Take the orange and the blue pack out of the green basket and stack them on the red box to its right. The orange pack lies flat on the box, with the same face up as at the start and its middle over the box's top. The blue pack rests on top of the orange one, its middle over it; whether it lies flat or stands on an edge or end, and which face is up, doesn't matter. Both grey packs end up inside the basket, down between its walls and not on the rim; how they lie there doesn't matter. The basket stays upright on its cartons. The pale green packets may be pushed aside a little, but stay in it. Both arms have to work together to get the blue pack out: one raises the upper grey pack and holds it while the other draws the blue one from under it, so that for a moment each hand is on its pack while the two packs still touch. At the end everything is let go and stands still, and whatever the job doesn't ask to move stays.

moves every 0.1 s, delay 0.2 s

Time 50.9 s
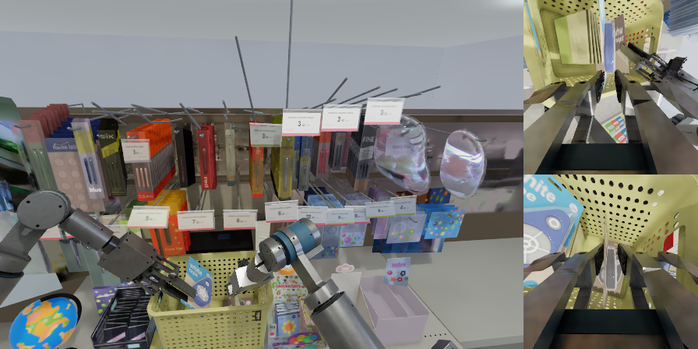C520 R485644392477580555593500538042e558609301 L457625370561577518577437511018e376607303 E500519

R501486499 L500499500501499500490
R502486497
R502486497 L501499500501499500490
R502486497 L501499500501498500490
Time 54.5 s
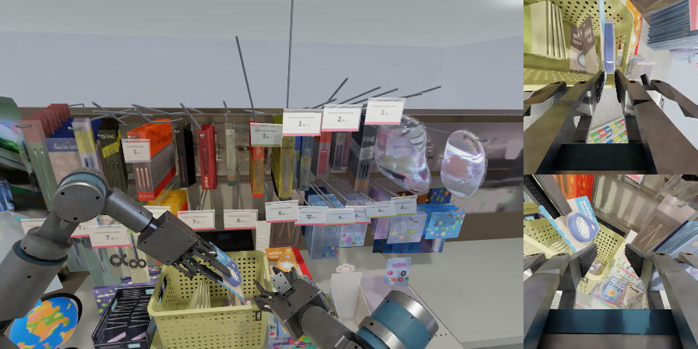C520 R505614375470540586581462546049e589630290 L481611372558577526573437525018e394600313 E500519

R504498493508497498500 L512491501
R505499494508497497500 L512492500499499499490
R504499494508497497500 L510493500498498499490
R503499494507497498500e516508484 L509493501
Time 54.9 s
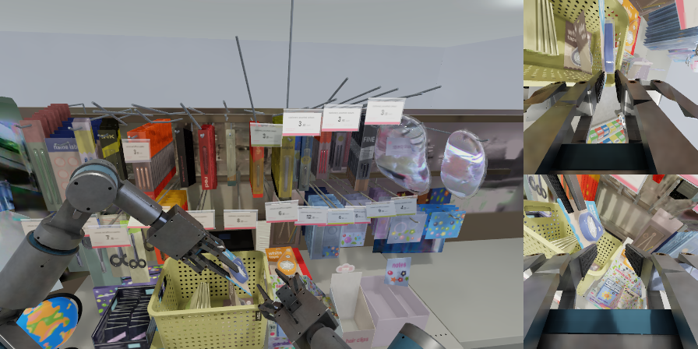C520 R506614373468532589578456544049e596633287 L484608373558578525572437528018e398597315 E500519

R503500495506498499500e513508484 L509493501499499499490
R503500495505498499500 L508494500
R503499495505498498500 L507495500499499500490
R503499496505498499500 L506495501
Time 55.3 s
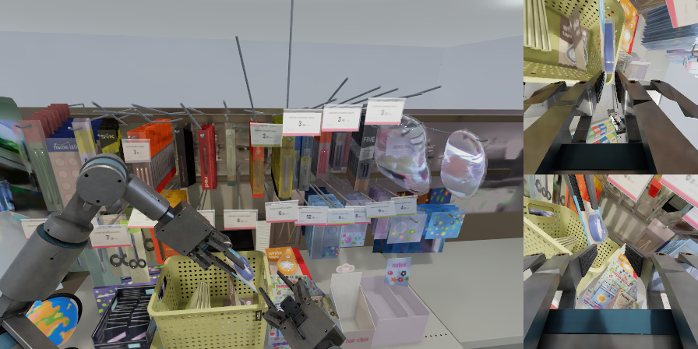C520 R508613371465524591575449542049e603636281 L488606373558578524571437531018e401595316 E500519

R502499496504498499500e508505487 L506495501500499500490
R502500498503499499500e503506487 L505497500
R501501497502499499500 L504497500500499500490
R501499497503499499500 L504496501
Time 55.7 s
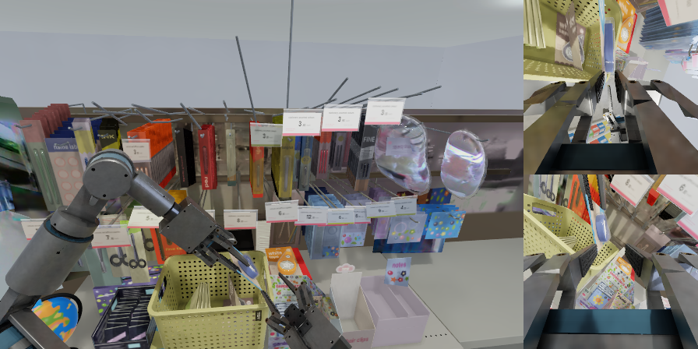C520 R508613369462518591573445541049e608637277 L491604373558578523571437532018e403593317 E500519

R501499497503499500500 L504496501499499500490
R502500497502499499500 L504497500
R502499498502499499500e502504488 L504497500
R501499498503499499500e501506485 L504497500500499499490
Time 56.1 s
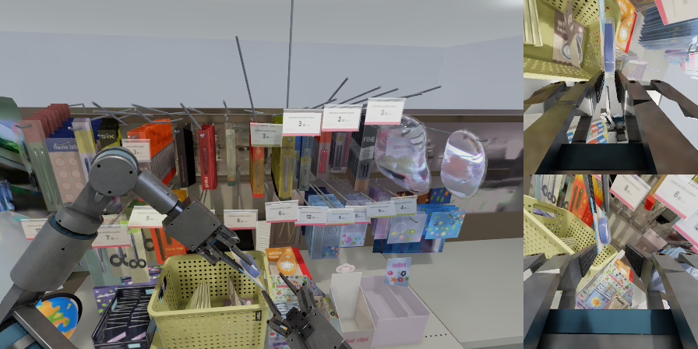C520 R509613369462515591572443540049e610638275 L492604373558578523570437534018e404592318 E500519

R501500497 L503497501
R501500497502499499500 L503497501
R501499498503499499500 L504497500500499500490
R502499498503499500500 L504497500
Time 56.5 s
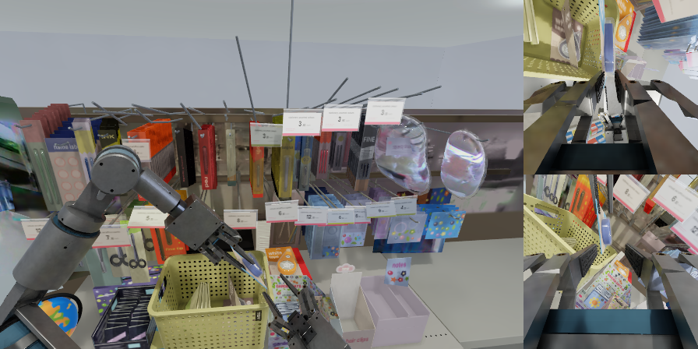C520 R510613368460512591571440538049e612640270 L494603373559578522570437534018e405591318 E500519

R502500497503499500500e503504486 L504496500499499500490e498493502
R501500497503499499500e501505485 L504496501e498493503
R500500498 L503497501
L501498500
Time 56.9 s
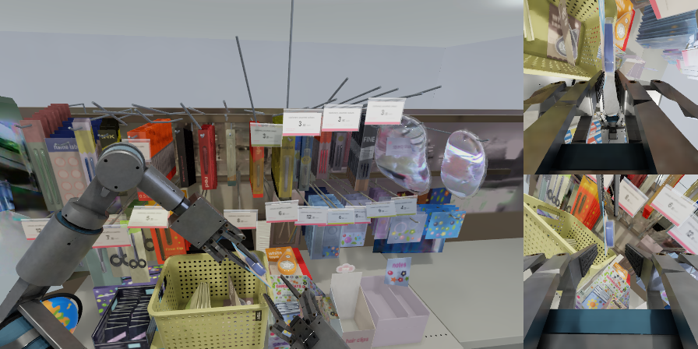C520 R509613366458508591570439537049e614640267 L496601373559578522569437536018e406590319 E500519

hold
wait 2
R498500505
R495500510501499500500
R494500512
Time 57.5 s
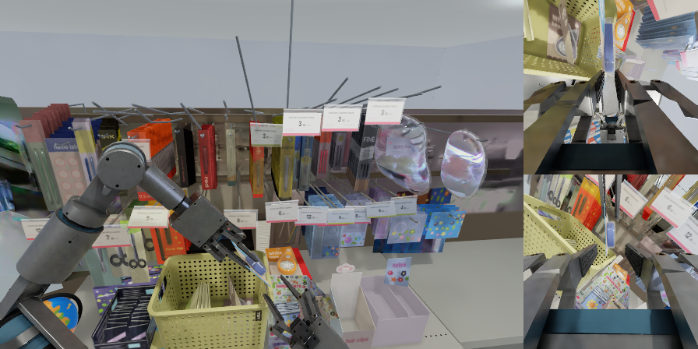C520 R510613367459508591569438537049e614641267 L496601373559578522569438536018e405589319 E500519

R494500512501499501500e494501499
R494500512e493502497
R494501512501499501500
R494500512
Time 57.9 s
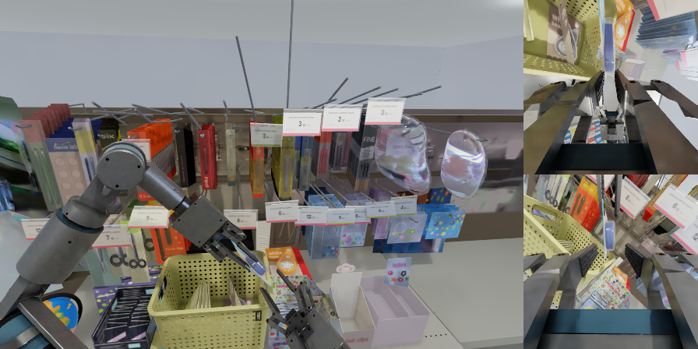C520 R507613372457506590569438537049e613641268 L496601373559578522569437536018e405589319 E500519

R494500512
R496500508501499500500
R499499503501499500460
R500500500500500500460e497502495
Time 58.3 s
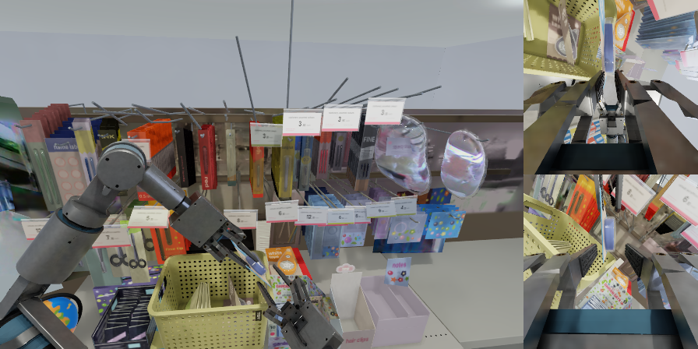C520 R505613377456504590569438537049e611640269 L496601373559578522569437536018e405589319 E500519

R500500500500500501464e496502495
R500500500500500501480
R500500500500500500482
R500499500500500500483
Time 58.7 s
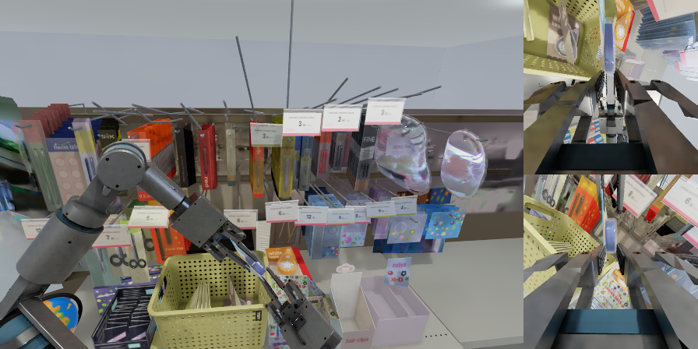C520 R504613377456504590569438537018e611641269 L496601373559578522569437536018e405589319 E500519

R500499500500500500483
R500500500500500500483
L499499500500500500532
L499498499500500500532
R505498501500501497490 L495494498500500500538
R509497503500502493490 L490492497500500500519
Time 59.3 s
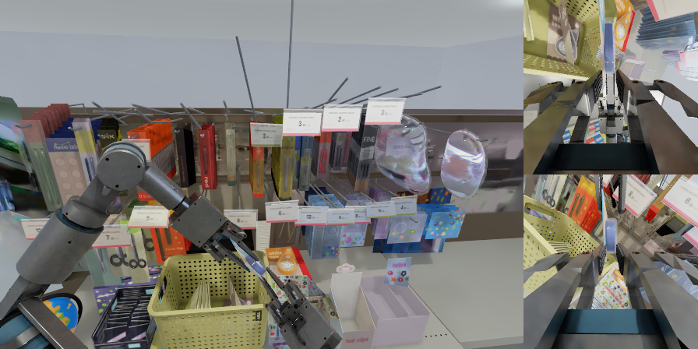C520 R504613377456504590569438537018e611640269 L496601373559578522569437536041e405589319 E500519

R511497504501502493490 L489491497500500500508
R511496503501502493490e500499502 L489491498
R507498502500502495490e497501499 L493494499
R507499503501501495490 L497495496
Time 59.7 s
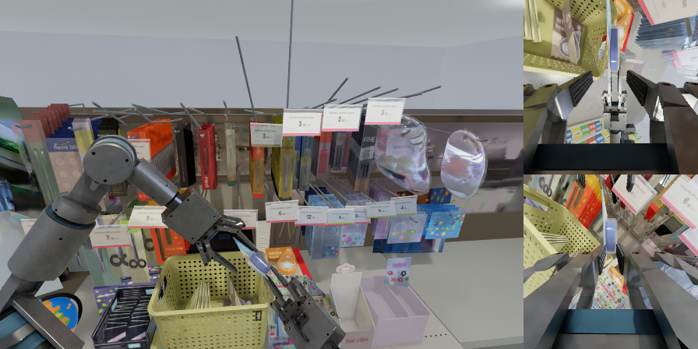C520 R508613378459507591564431534018e612639272 L492598372559578522569437536059e404588319 E500519

R511498506502501491490 L497493493
R513498507501502490490 L497492492
R508498504501501494490 L498495495
R507499505501501494490e500499501 L498495495
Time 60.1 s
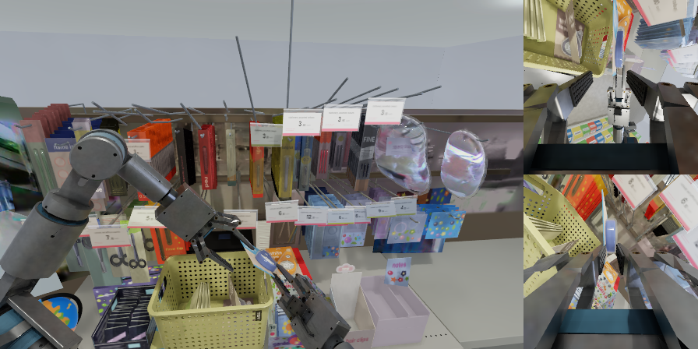C520 R513612381462511592555423532018e613638274 L490595369559578522569437536059e403587320 E500519

R510501508502501491490e501498503 L497493493
R510501509502501490490 L497491493
R506500506501500494490 L499494496
R506500506501500494490 L499495495
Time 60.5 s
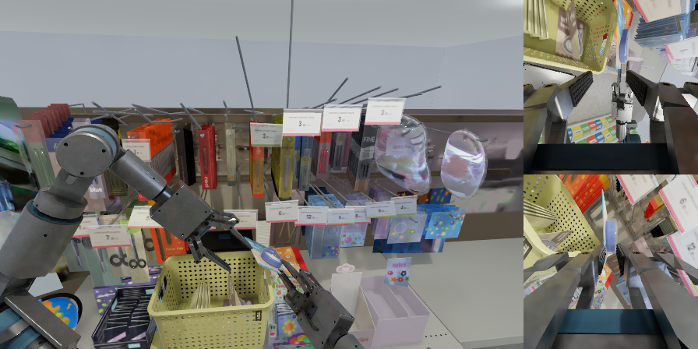C520 R516611383464512593548417529018e614637276 L489593367559578522569437536059e402586320 E500519

R509501509502500491490e503497504 L497493493
R510500510503500490490e503497503 L497492492
R506500506502501494490 L498495495e505500500
R506501506501501494490 L499498499e506502500
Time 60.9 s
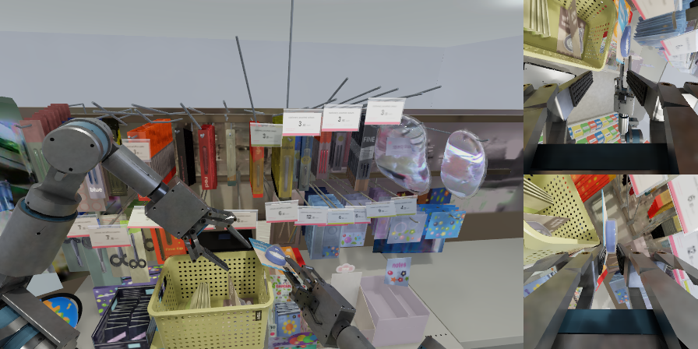C520 R520612387466514593535410526018e616634279 L488590364559578522569437536059e403585320 E500519

R508501509502500491490
R509500510503500490490
R506501506501500494490
R505501506501500495490
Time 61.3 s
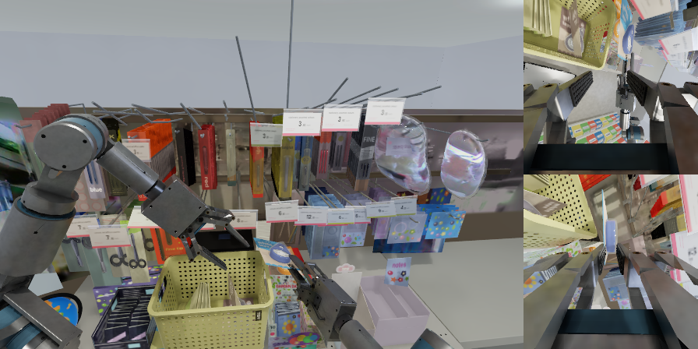C520 R523612390469514594524406523018e618633281 L488589364559578522569437536059e403585320 E500519

R507502510502501492490e501498502
R508503511502501491490e500498503
R506502508501500494490
R504503509500500496490
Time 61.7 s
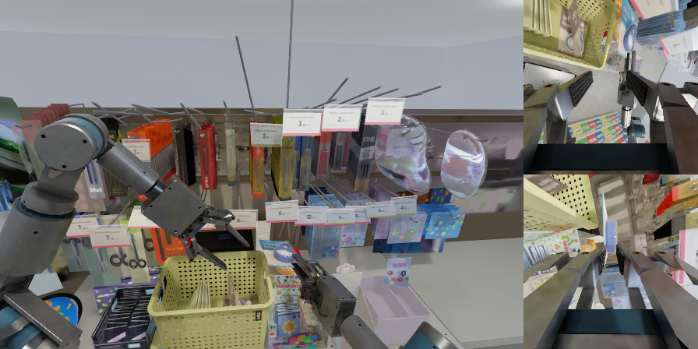C520 R525614393471516594515404521018e619631283 L488589364559578522569437536059e403585320 E500519

R503505511500501496490
R503505511501501495490
R503505511501500495490
R503505511500500496490
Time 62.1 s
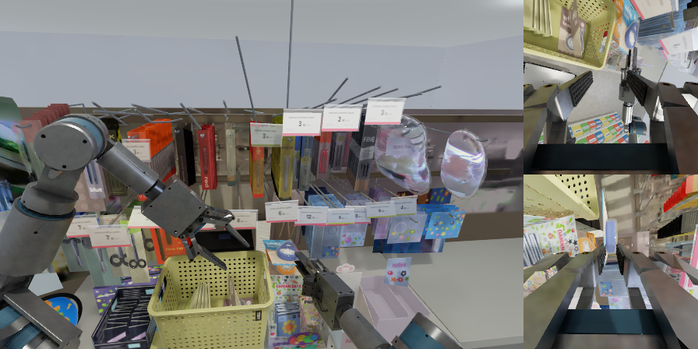C520 R528616398473518595508402520018e619630285 L488589364559578522569437536059e403585320 E500519

R501503508e496501501
R501503507500500498490e495502499
R500504507
R500504507500501499490
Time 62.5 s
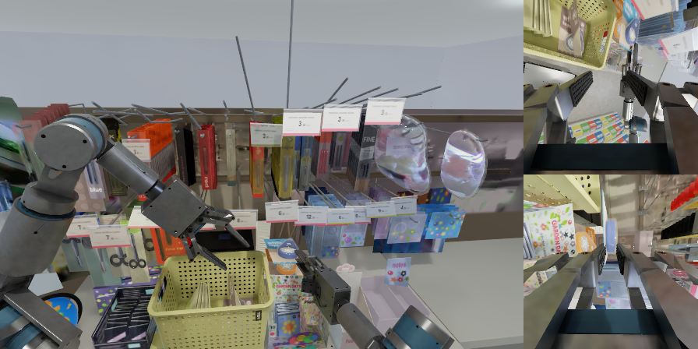C520 R529618402474518595503402520018e619629287 L488589364559578522569437536059e403585320 E500519

R500503507
R500502506500500498490
R501503505
R501502505
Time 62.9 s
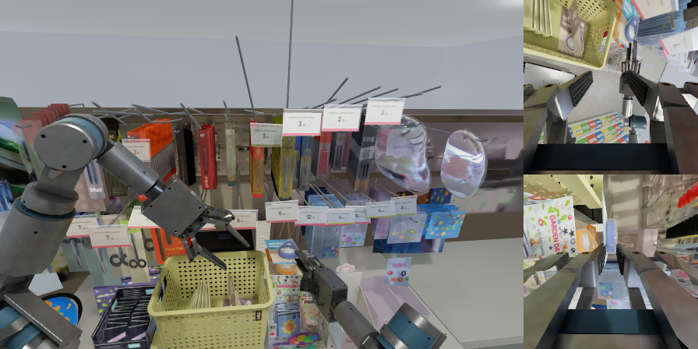C520 R529620405475519595502402520018e618629287 L488589364559578522569437536059e403585320 E500519

R500502504500501499490
R500502504
R499502504
R500501504
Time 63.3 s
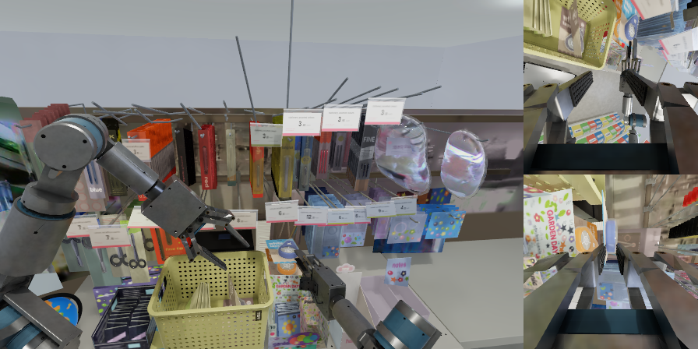C520 R529621407476520595500402520018e617629288 L488589364559578522569437536059e403585320 E500519

R500501503500500499490
R500501503
R500501503
R500501503500500499490
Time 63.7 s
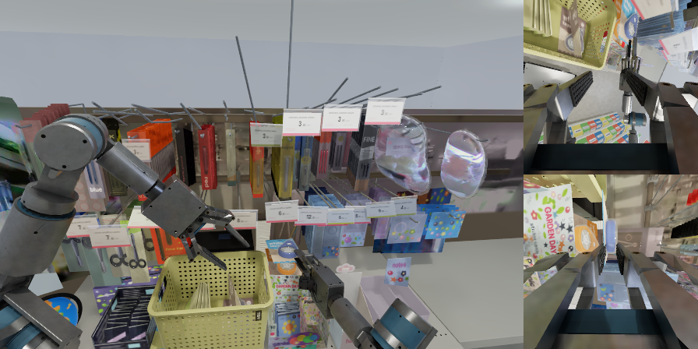C520 R529622408477520595500402520018e616629288 L488589364559578522569437536059e403585320 E500519

R500502503
R500502503500500499490
R500501503
R500501504
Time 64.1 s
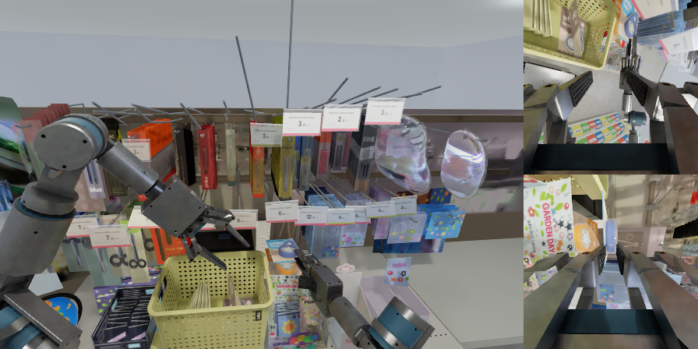C520 R529623410477520595499402521018e616628289 L488589364559578522569437536059e403585320 E500519

R500501502
hold
hold
hold
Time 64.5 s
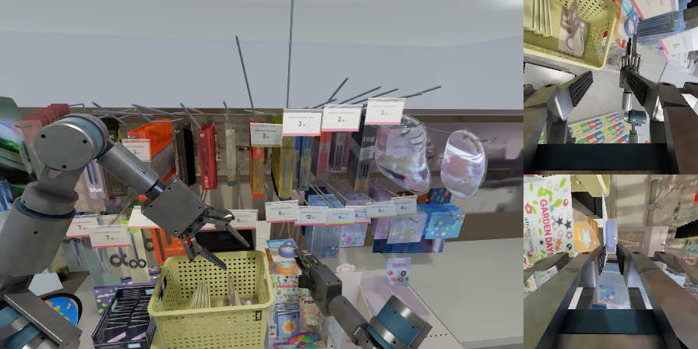C520 R529624411477520595498402521018e616628289 L488589364559578522569437536059e403585320 E500519

R500504501
R500510502
R500508501
R500505500
R500499502492500498526
R499494503484500497526
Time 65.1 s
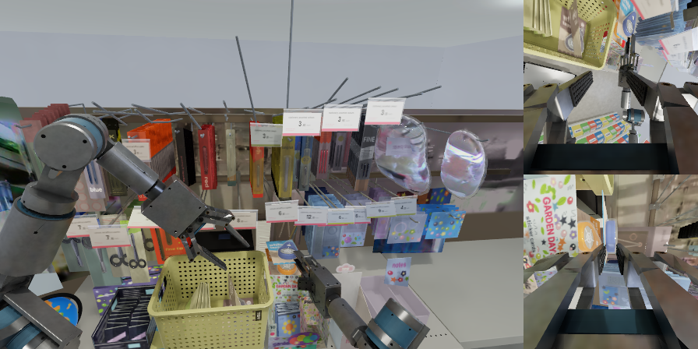C520 R529626411477520595498402520018e615627291 L488589364559578522569437536059e403585320 E500519

R498494505482500498531
R498498505482500498515e476481526
R499500502482501498511e471484521
R498500498482501499506
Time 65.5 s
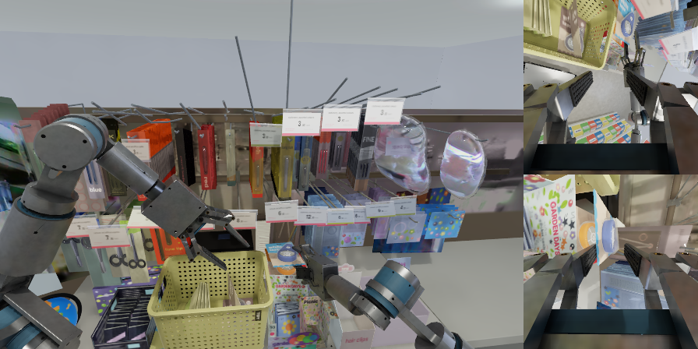C520 R529626413479545587492411544051e611619301 L488589364559578522569437536059e403585320 E500519

R500492491489500499500
R503486485496499500500e488501500
R507478473e490509493
R509472462
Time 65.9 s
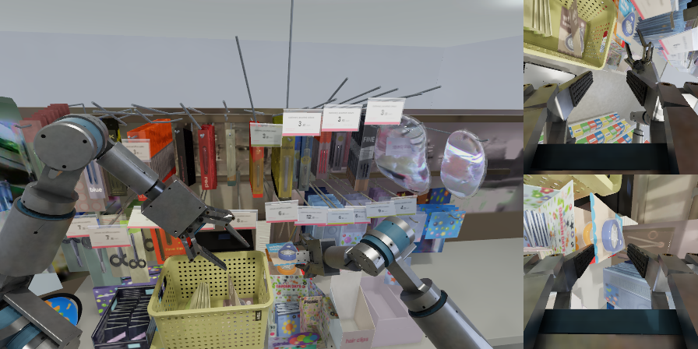C520 R530624411480559578491420559056e603613307 L488589364559578522569437536059e403585320 E500519

R506483477
R502496495
hold
hold
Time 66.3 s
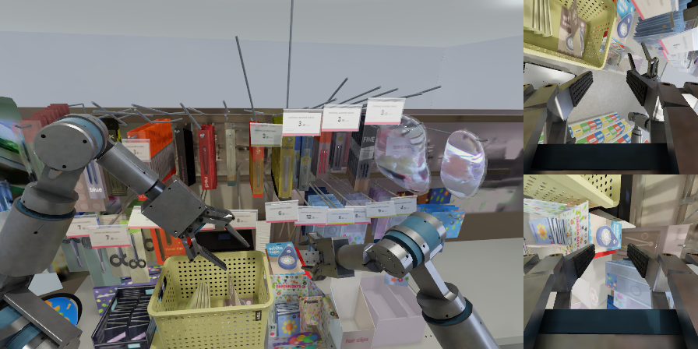C520 R532616400479560577491420559056e602615306 L488589364559578522569437536059e404585320 E500519

hold
hold
hold
hold
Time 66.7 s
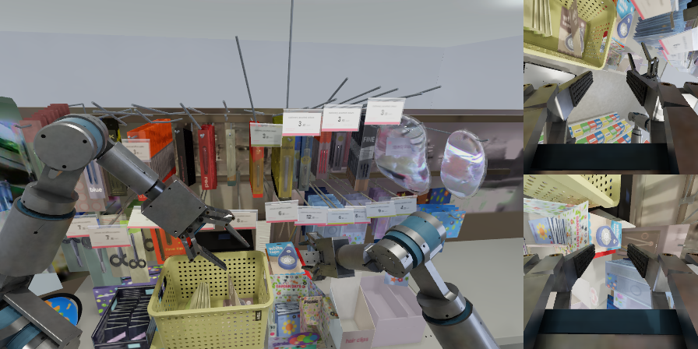C520 R532616400479560577491420559056e602615306 L488589364559578522569437536059e403585320 E500519

hold
hold
hold
hold
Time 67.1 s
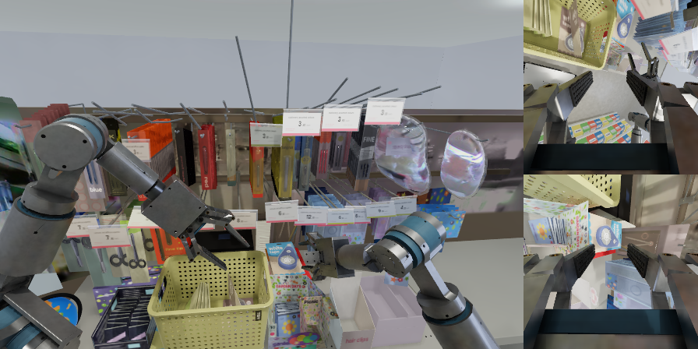C520 R532616400479560577491420559056e602615306 L488589364559578522569437536059e403585320 E500519

hold
hold
hold
hold
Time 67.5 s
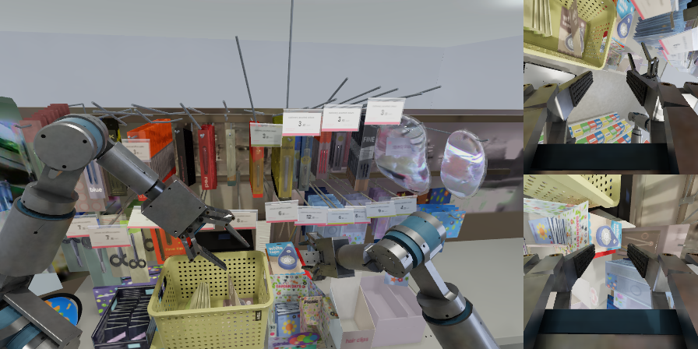C520 R532616400479560577491420559056e602615306 L488589364559578522569437536059e404585320 E500519

done
